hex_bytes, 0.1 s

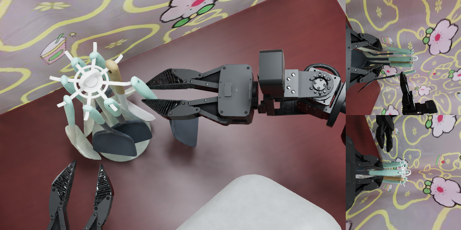R -36 662 178, -96 26 8, 8 1 100, 19. L -142 716 64, 15 0 99, 99 0 -15, 40. Camera 1017, 0 98 21, 100 0 0

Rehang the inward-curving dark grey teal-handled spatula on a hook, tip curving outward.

7FA7F881E800800800FFF8008008008008008008DF
